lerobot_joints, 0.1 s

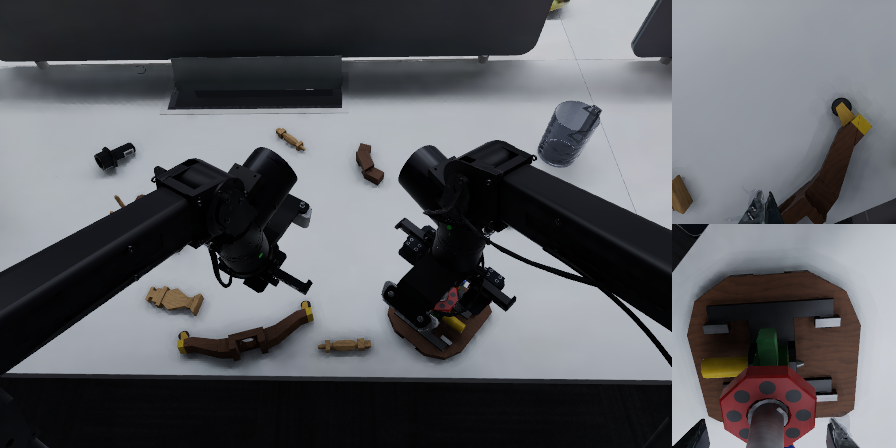R joints 33 102 83 -69 1 -102, 288 -132 98, -2 0 -100, 73 69 -1, 58. L joints -33 99 81 -62 -5 1, 309 124 104, 16 -2 -99, -53 -85 -7, 0. Camera 4 4 707, 54 2 -84, -1 -100 -3
{"right_j1.pos": 32.9, "right_j2.pos": 101.5, "right_j3.pos": 82.7, "right_j4.pos": -69.5, "right_j5.pos": 0.7, "right_j6.pos": -102.2, "right_grip.pos": 66, "left_j1.pos": -33.5, "left_j2.pos": 99.1, "left_j3.pos": 81.1, "left_j4.pos": -61.7, "left_j5.pos": -5.3, "left_j6.pos": 0.6, "left_grip.pos": 0}

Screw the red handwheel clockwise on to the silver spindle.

{"right_j1.pos": 32.9, "right_j2.pos": 101.5, "right_j3.pos": 82.7, "right_j4.pos": -69.4, "right_j5.pos": 0.7, "right_j6.pos": -102.4, "right_grip.pos": 66, "left_j1.pos": -33.5, "left_j2.pos": 99.1, "left_j3.pos": 81.1, "left_j4.pos": -61.7, "left_j5.pos": -5.3, "left_j6.pos": 0.6, "left_grip.pos": 0}
